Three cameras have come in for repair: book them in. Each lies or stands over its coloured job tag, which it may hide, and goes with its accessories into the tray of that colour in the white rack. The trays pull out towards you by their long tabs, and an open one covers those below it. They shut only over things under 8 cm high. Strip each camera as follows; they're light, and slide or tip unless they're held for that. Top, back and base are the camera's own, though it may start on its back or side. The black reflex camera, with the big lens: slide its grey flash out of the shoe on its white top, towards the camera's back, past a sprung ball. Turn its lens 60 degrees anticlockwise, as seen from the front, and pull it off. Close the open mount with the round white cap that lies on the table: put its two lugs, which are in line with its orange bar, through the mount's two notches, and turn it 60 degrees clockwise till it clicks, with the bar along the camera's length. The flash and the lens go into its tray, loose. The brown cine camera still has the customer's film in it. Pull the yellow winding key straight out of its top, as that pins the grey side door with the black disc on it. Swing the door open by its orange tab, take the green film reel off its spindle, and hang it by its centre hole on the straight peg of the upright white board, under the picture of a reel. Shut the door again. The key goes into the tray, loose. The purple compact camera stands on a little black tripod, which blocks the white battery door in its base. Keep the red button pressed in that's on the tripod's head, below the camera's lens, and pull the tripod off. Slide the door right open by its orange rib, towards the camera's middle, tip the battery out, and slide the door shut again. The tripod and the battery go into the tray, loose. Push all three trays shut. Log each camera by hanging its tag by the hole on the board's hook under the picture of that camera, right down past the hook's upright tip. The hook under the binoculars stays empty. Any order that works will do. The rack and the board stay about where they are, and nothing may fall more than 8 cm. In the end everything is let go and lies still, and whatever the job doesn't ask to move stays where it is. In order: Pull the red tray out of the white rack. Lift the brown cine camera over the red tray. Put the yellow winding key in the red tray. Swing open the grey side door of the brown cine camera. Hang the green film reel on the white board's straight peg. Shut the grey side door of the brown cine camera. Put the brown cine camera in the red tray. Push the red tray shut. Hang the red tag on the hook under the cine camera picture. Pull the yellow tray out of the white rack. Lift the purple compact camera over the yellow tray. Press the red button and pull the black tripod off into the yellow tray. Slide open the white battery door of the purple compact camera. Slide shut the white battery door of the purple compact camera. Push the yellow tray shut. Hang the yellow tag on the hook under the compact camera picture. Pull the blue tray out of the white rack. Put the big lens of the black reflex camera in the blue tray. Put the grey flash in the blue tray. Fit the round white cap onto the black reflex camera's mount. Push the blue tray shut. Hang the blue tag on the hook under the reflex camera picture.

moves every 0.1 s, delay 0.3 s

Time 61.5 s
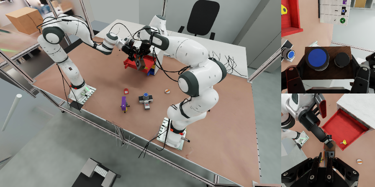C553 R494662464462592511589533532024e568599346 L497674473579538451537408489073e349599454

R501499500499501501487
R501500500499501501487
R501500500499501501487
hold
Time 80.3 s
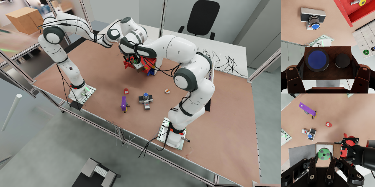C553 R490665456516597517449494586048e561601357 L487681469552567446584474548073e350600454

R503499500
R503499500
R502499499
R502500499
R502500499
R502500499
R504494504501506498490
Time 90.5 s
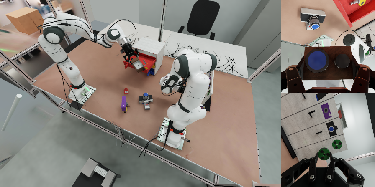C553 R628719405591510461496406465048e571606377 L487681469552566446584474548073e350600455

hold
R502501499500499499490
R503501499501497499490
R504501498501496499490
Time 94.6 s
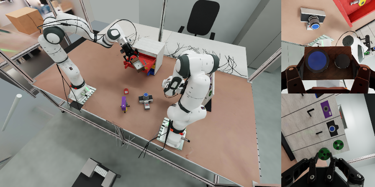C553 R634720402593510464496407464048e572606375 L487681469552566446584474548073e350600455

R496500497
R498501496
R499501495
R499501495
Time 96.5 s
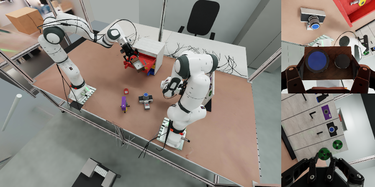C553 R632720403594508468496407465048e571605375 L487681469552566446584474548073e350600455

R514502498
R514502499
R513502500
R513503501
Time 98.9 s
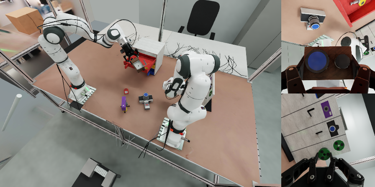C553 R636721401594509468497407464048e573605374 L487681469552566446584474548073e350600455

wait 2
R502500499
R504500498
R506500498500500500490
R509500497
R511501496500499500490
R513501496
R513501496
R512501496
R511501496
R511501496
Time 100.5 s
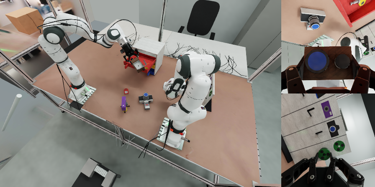C553 R639721400595509469497406465048e573605374 L487681469552566446584474548073e350600455

hold
hold
hold
R499500500499500500516
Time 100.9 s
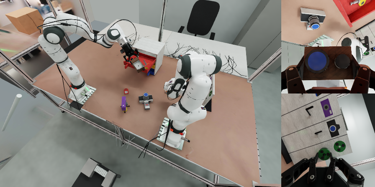C553 R639721400595509469498407464048e574604373 L487681469552566446584474548073e350600455

R499500500499500500516
R499500500499500500516
R499500501499500500512
R499501502
R499501503
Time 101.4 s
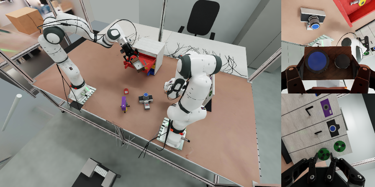C553 R639721400595509469497407464058e574604373 L487681469552566446584474548073e350600455

R499501503
R499501503
R499501503
R499501503
R499501503
R486499507
R472498511
R460497514
R453496513
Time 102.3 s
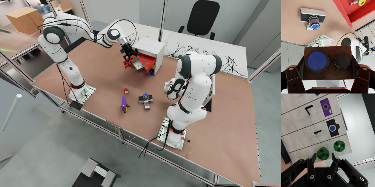C553 R639721400595509469497407464064e573604373 L487681469552566446584474548073e350600455

R459496510500503505500
R467497507501506510500
R469493506502509517490
R466488506504512522490
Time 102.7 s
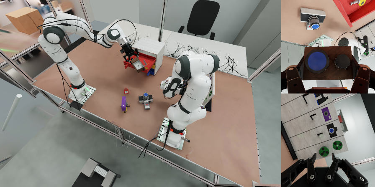C553 R628719405595511472499407463064e571604371 L487681469552566446584474548073e350600455

R460482509505511525484
R456478511506510526493
R463481509505508521494
R462482509505507520493
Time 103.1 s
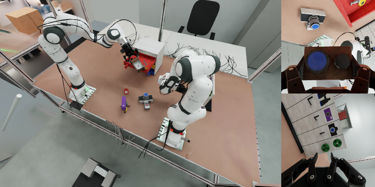C553 R620717407589526464511409461054e571602364 L487681469552566446584474548073e350600455

R460483509504507519494
R458484510503507519494
R456480512503507518494
R455477512502507518494
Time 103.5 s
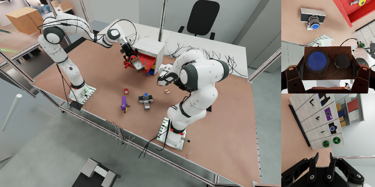C553 R611710410581543460524414455044e572599352 L487681469552566446584474548073e350600455

R454475512502507518494
R464481508501506513500
R464480508501506513493
R461480508500506514493
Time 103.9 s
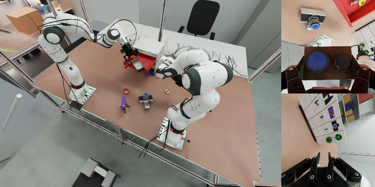C553 R598703415568560458537423449035e573599345 L487681469552566446584474548073e350600455

R456477510501506516494
R463480509500505513500
R462478509501505513494
R460478509500506514494
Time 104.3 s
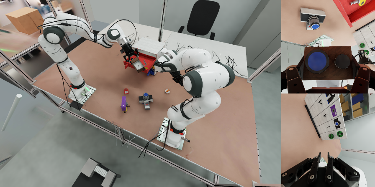C553 R589697418558570458544430445028e573599342 L487681469552566446584474548073e350600455

R456476511501506515494
R464480509500505512500
R463479510500505513494
R459479510500506515494
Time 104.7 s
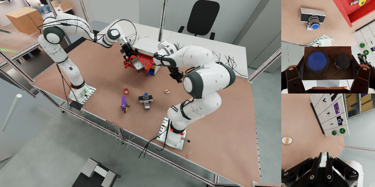C553 R581691421549577458549436441022e573599341 L487681469552566446584474548073e350600455

R455476512501506516494
R464480510500505513500
R463479511500505514494
R460479511500505515494
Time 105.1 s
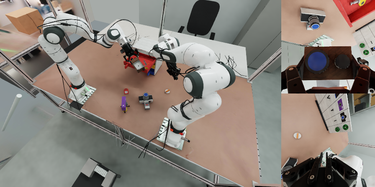C553 R570684424535584459555446436016e573599341 L487681469552566446584474548073e350600455

R455477513501506517494
R465481511500505514500
R464480511500506515493 L501500500502500497490
R461480512500507517494 L502500501504500494490
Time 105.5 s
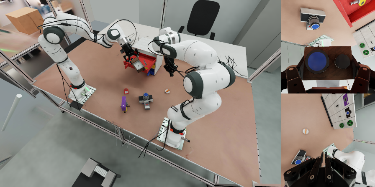C553 R561678427525589461558454433011e573599341 L487681469552566446584474548073e350600455

R459479513500507518494 L503500501506501491490
R456478514501508520500 L508502503509500486490
R454478515502508521500 L511503504512500482490
R461482514502508518500 L509503503511500484490
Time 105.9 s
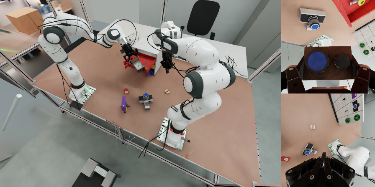C553 R551672429510592463561465429004e574599341 L488681469552566447584472547073e350600454

R461484515503509520490 L512504504513500482490
R459486515504510522496 L516504507514500480490
R469490512503508518496 L512503506511500484490
R472495509503509519500 L515506507512500484490
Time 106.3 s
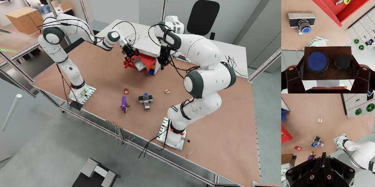C553 R539665433489594467563481425004e574599341 L492682470562562452578454542073e350600454

R474500506503509520500 L519508508512500484490
R478503504503508518500 L519508508511500486490
R484507501502507515500 L519510507510500487490
R487508500502506513500 L518509507509500488490
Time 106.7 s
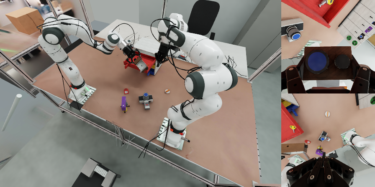C553 R531661436473592472560494420000e575599339 L496682472571556457570439537073e351600454

R489508500502505512500 L518506508509500488490
R490507500501505511500 L518504507508499489490
R492506501501504510500 L516503506507499491490
R494505501500504508500 L515503505507499492490
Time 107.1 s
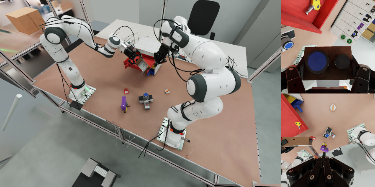C553 R526662436459588477556505418000e576599334 L500685474578549461560426529073e354600456

R495504502500503506500 L514503505507499491490
R496503502499503505500 L515503505508499490490
R495502503499503504500 L513504504507499492490
R495502504499503504500 L510504503505499495490
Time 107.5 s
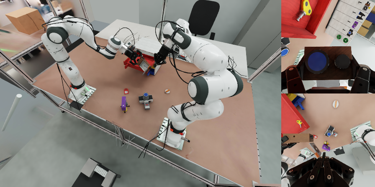C553 R525663435454586479555509417000e577600332 L504685475582543463554419525073e356601458

R497502503499502503500 L508503502503499498490
R498502502 L506502502503498499490
R499501501 L505501502502498499490
L504502502502498499490
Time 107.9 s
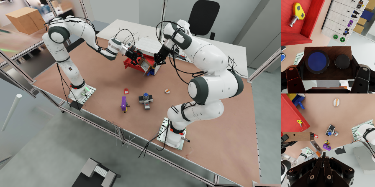C553 R524663436451585480553510416000e577600332 L505686476585540464549415522073e358601459

L504502501
L503502501
L502501501
hold
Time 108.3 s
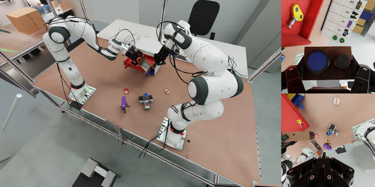C553 R524663436450584480553510416000e577600332 L506686476585539466548415521073e358601459

hold
hold
hold
hold
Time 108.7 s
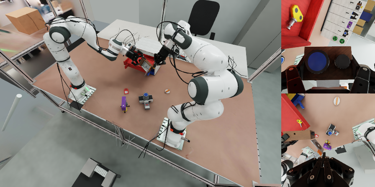C553 R524663436450584480553511416000e577600332 L507686476586540467548415521073e359602460

hold
hold
R496512501501497501500
R492524500503494501500
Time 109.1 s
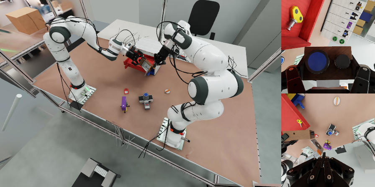C553 R524663436450584480553511416000e577600332 L507686476586540467548415521073e359602460

R489531499503494502500
R486534497502495501500
R483522498501497501500
R481509500
R473495507
